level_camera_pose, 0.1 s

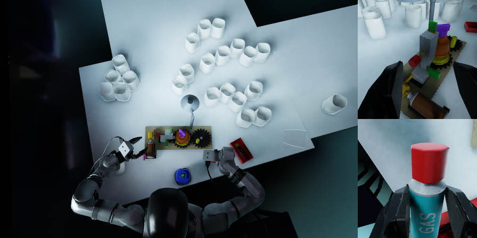R 192 1083 165, -1 100 0, 12 0 99, 34. L -164 977 225, 78 25 57, 59 0 -80, 52. Camera 1150, 0 94 33, 100 0 0
R548771291499600500512500599034 L459744306578525557559500420052

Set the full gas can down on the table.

R548770291499600501512500599000 L459744306578525557559500419052
